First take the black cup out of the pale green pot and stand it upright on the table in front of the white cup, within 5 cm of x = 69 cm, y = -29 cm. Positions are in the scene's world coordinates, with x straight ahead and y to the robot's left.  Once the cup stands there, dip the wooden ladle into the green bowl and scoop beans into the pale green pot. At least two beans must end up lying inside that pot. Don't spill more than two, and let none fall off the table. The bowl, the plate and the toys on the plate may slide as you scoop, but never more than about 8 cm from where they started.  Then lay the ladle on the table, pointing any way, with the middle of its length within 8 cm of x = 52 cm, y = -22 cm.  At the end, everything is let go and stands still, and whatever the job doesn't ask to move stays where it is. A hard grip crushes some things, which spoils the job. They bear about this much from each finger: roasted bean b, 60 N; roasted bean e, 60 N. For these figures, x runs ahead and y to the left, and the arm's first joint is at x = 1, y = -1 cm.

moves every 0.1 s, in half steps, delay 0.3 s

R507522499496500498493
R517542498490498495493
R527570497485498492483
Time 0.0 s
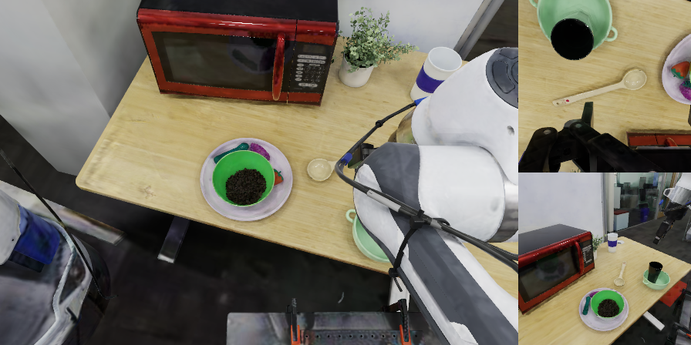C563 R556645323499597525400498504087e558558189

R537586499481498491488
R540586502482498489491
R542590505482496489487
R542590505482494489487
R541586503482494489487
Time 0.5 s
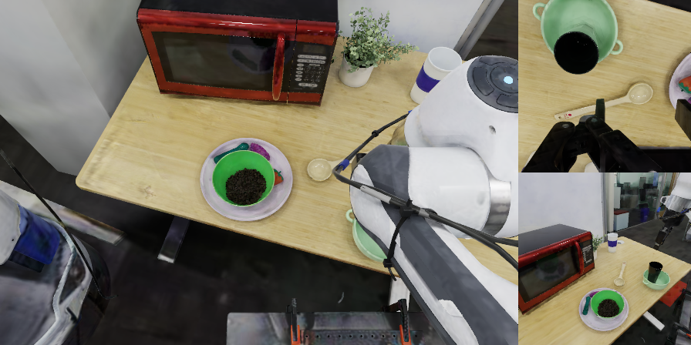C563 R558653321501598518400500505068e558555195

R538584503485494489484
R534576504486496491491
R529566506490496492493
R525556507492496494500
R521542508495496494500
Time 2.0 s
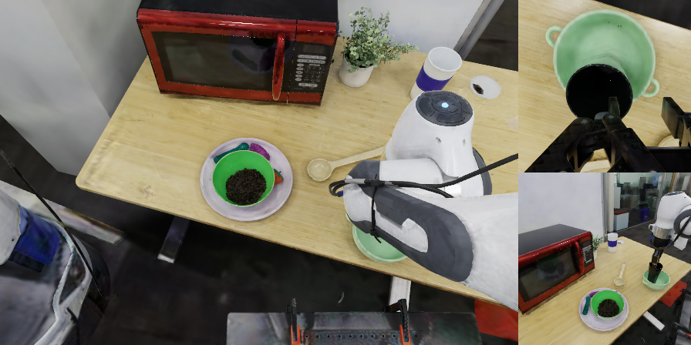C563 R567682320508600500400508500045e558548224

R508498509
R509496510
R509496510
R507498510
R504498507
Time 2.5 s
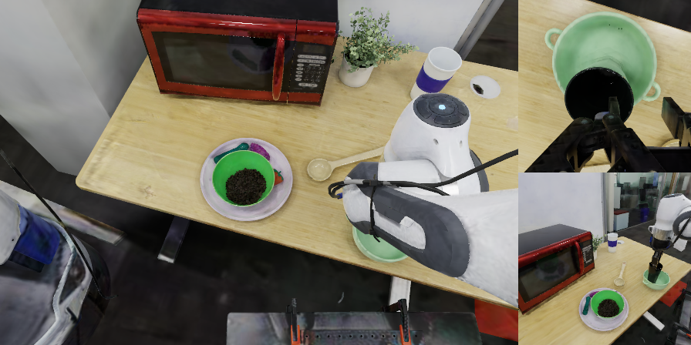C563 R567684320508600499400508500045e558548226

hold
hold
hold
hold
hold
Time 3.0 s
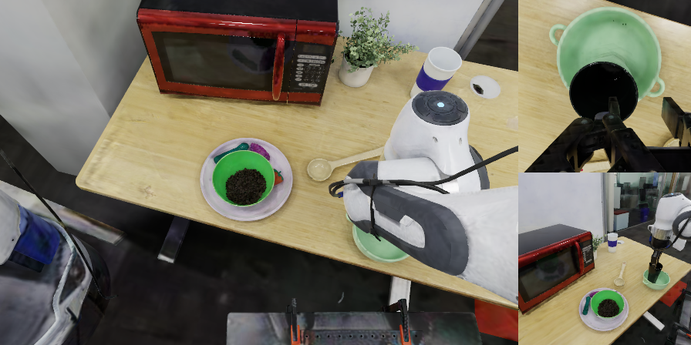C563 R568683321510600500400510501045e557548226

hold
R501522499501500501493
R503540497501500501493
R504552496500500500495
R503546492
R502542490499500501492
R500536492499500501492
R502530493500500500495
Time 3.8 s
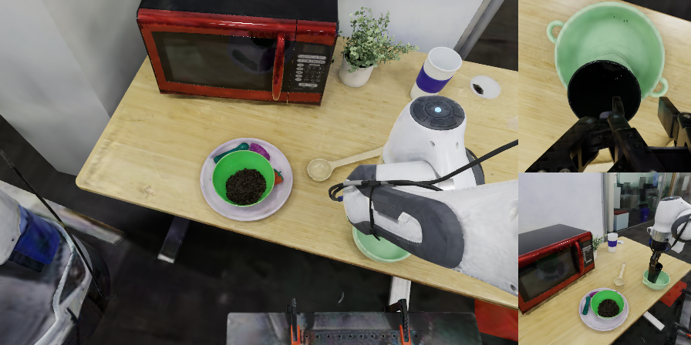C563 R568687322510600500400510501038e558548230

R503528492
R502526490
R500524492
R499524490
R499522490
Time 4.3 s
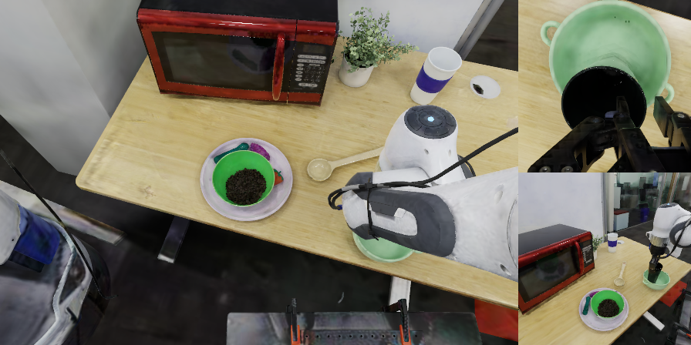C563 R569693322510600500400510500030e559549237

R501516489
R501510489
R501504489
R499502490
R499502490
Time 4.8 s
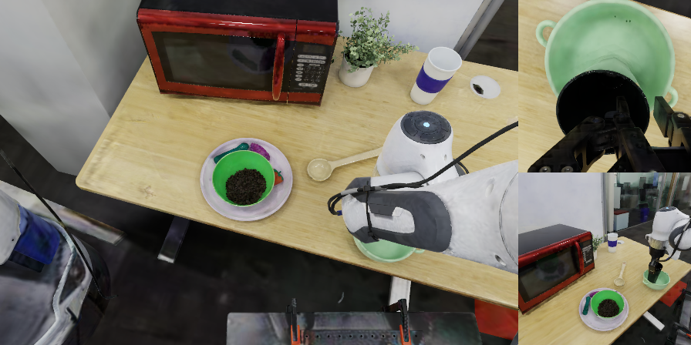C563 R569697322510600500400510500030e559549240

R499500490
R500500492
R500498494
R500496497
R501494499
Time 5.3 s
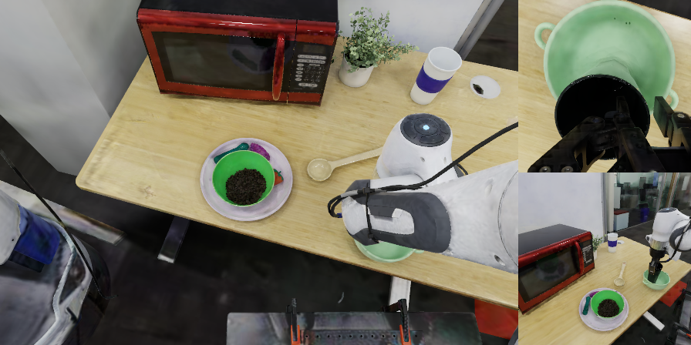C563 R569698321510600500400510500030e559549241

R500494500
R500494500
hold
hold
hold
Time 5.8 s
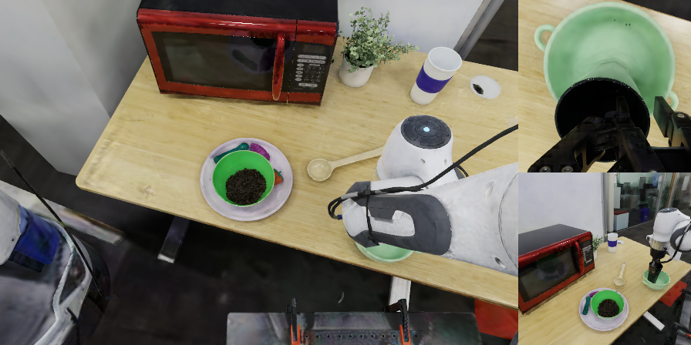C563 R569697321510600500400510501030e559549240

hold
hold
hold
R501502499499500501469
R501502499499500501469
R501502499499500501473
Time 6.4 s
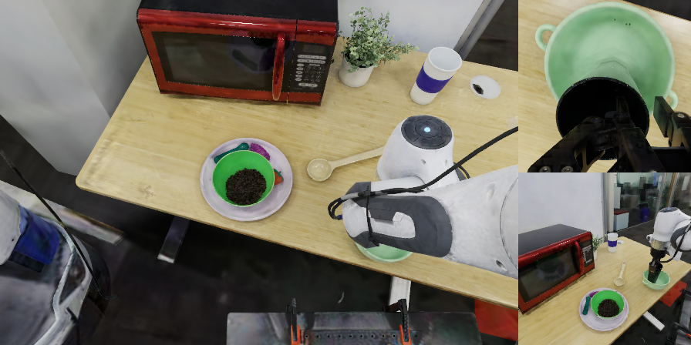C563 R569697321510600500400510501030e559549240

R501502499499500501482
R500502500499500501491
hold
hold
hold
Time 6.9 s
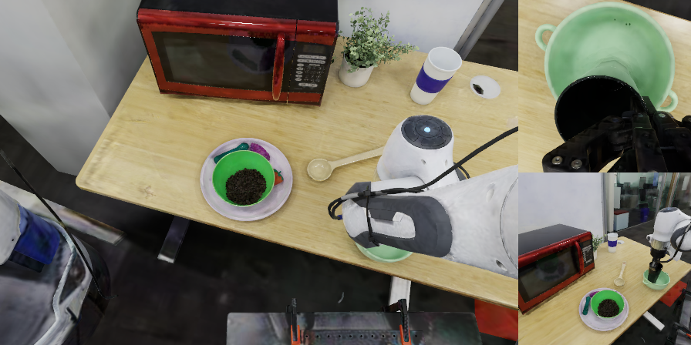C563 R569697321510600500400510501004e559549240

hold
hold
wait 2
R500474500
R500448500
R503404506
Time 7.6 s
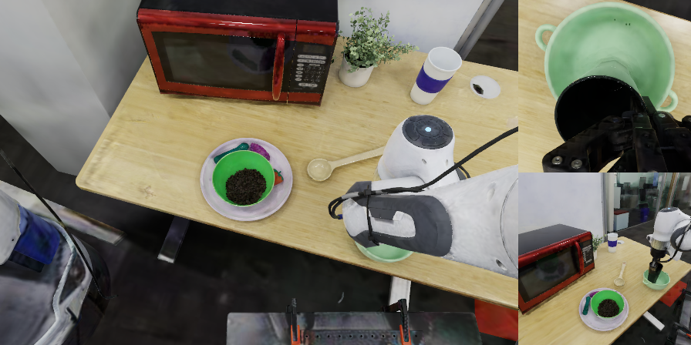C563 R569697321509600500400509501004e559549239

R502364514
R519356545507498499496
R535362568509498498496
R548408583507498499496
R555452590
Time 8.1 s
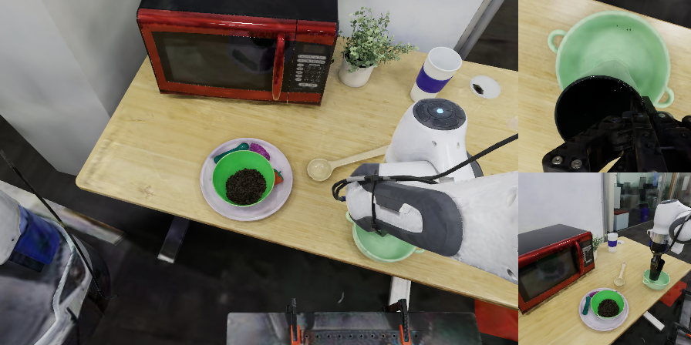C563 R570687321509600497400509501004e558548233

R558488593
R543506574
R544514579
R548516586
R556512598
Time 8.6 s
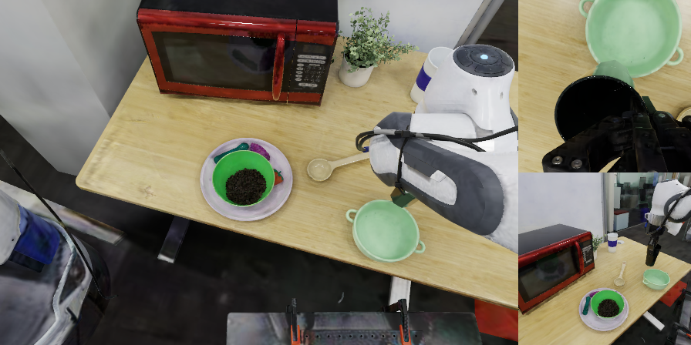C563 R578672332509600501400509500004e559548229

R547510582
R548512583
R550512587
R555512596
R544510581
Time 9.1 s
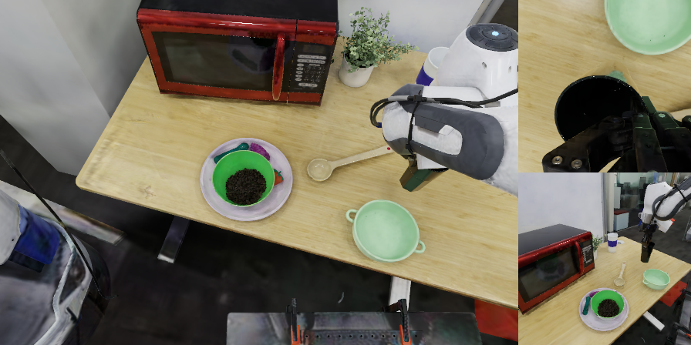C563 R586674343509600499400509500004e562550242

R547512584
R548514586
R555514596
R544512579
R548514583
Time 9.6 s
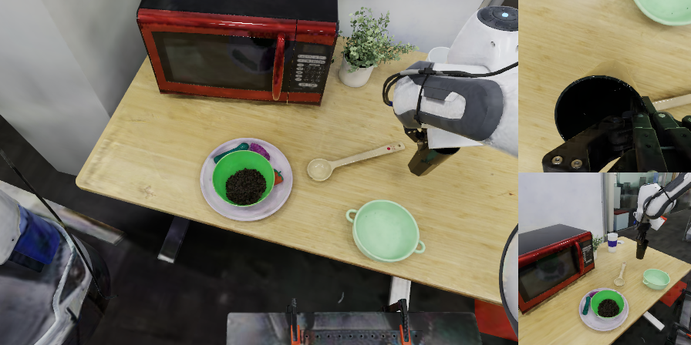C563 R594676355509600500400509500004e564553254

R550514587
R555514596
R546512580
R548514583
R550516587
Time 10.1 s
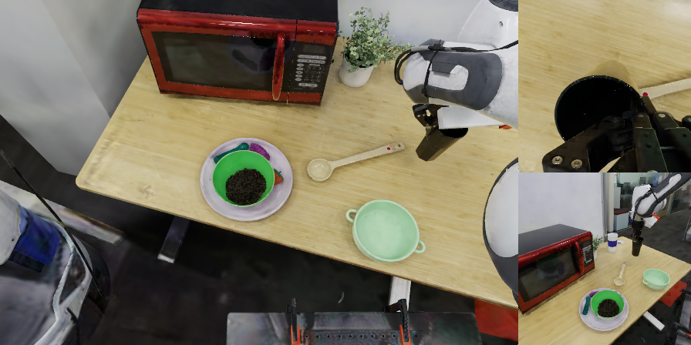C563 R602677367509600500400509500004e568558265

R556516598
R546514580
R548524583
R548532586
R551536589
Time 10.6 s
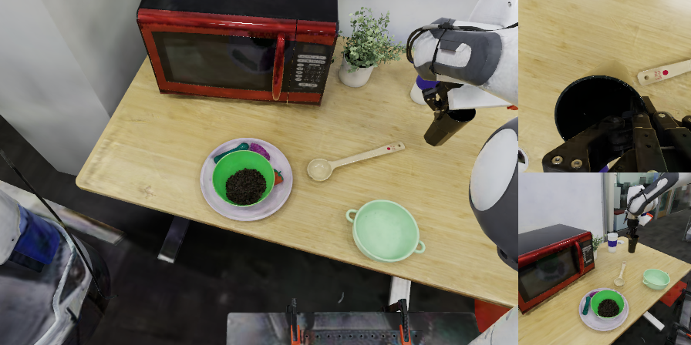C563 R610679378509600500400509500004e571564275

R546552580
R538562568
R529566555
R520558546
R515548538
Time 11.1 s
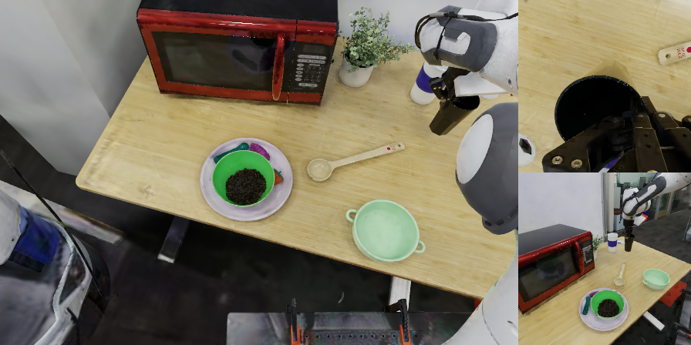C563 R618683389509600499400509500004e575573284

R511538533
R509532527
R507528526
R507526526506500497496
R507528526506500497496
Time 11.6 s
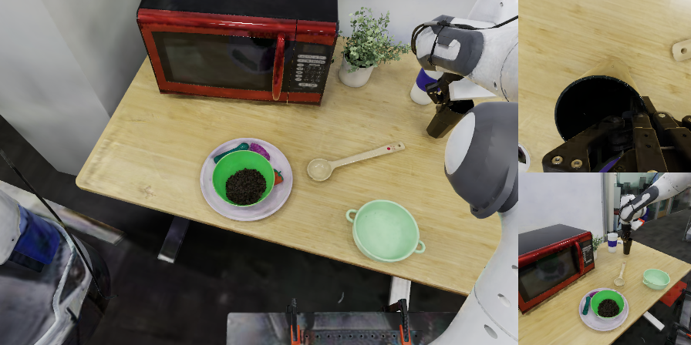C563 R620692392508600497400508500004e577580290

R507528526506500497496
R507526526507500496496
R507520526509500498496
R507514523507500496496
R507510523506502497496
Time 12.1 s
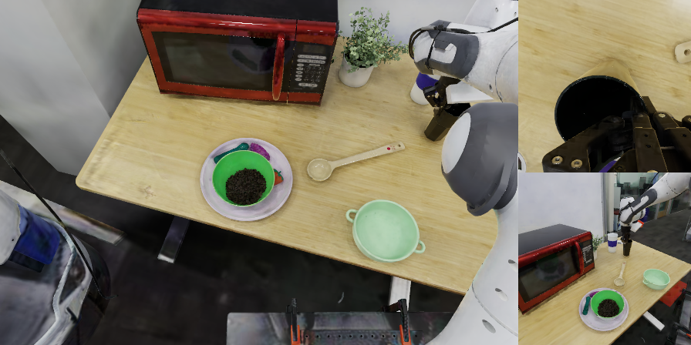C563 R620696393508600497400508500004e577582292

R506508522506502497496
R506508522506502497496
R506508519506502497496
R504506513
R502504509
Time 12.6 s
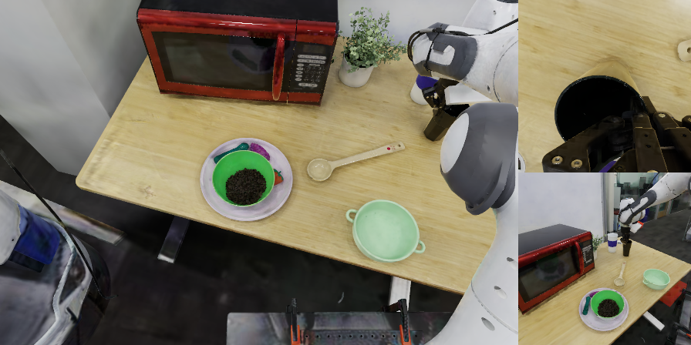C563 R621697394509600498400509500004e578583292

R500504503
R500504500
R500504500
R500504500
R499504499
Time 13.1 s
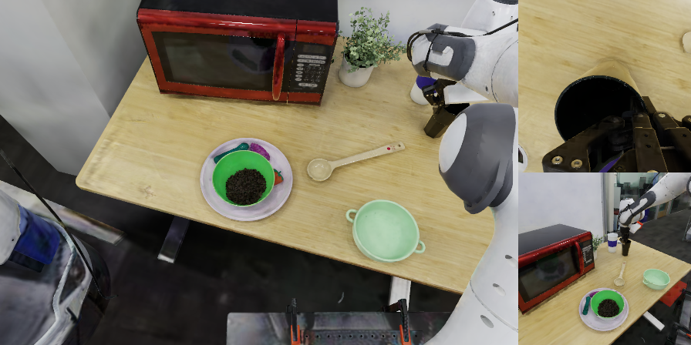C563 R621698396509600500400509500004e578584293

R499504499
R499504499
R499504499
R499504499
R499504499
R499504499
R499504499500498500533
R499504499500498500533
R500504497500498500531
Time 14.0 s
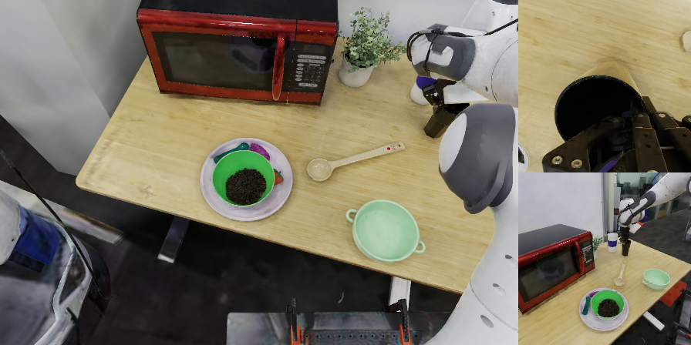C563 R621698396509600500400509501004e578584293

R502496496500498500522
R503488497500500500513
R503484497500500500505
R500484497
R500486497
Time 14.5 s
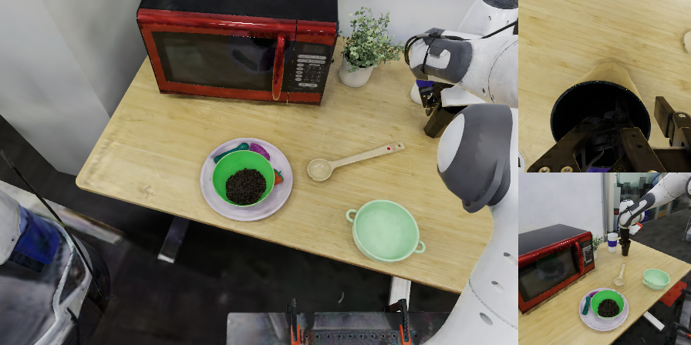C563 R621700396509600500400509501034e578585293

R499488496
R497494494
R498498491
R498502491
R498502491
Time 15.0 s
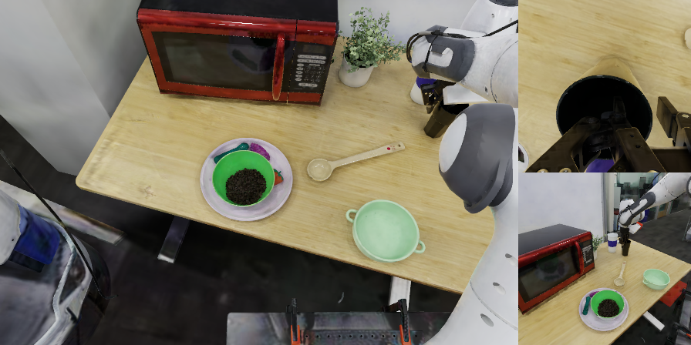C563 R621698397509600501400509501036e578585293

R499502493
R499500496
hold
hold
hold
